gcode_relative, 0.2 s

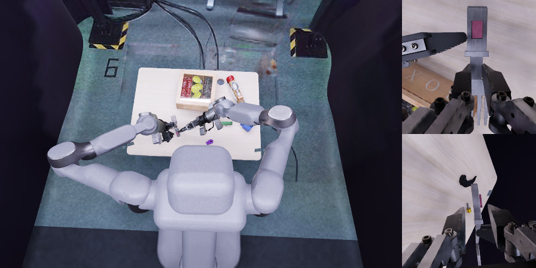R 386 132 80, -29 82 -50, -54 29 79, 28. L 405 162 90, 29 -35 -89, -13 91 -40, 13. Camera -40 0 1374, 30 1 -95, 4 -100 0

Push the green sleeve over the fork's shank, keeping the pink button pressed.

T1 G91 G1 X-1.1 Y4.6 Z-1.7 A0.1 B0.0 C0.0 S29.5
T2 G91 G1 X0.0 Y0.0 Z0.0 A0.0 B0.0 C0.0 S0.0
